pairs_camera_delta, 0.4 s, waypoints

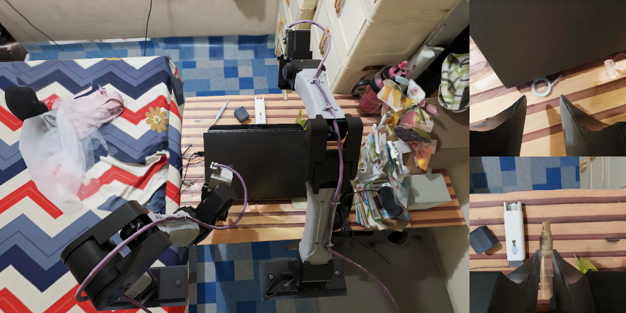R 167 -239 895, 1 -29 96, 100 1 -1, 13. L -53 147 866, 17 -26 95, 96 25 -10, 36. Camera 921, 0 -38 -93

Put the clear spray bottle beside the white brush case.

R: position x=-1 y=+4 z=+7 rotation rx=-0.4 ry=-0.3 rz=-0.2 grip=-13 | L: position x=-3 y=+3 z=+4 rotation rx=-0.8 ry=-0.7 rz=+0.4 grip=+1
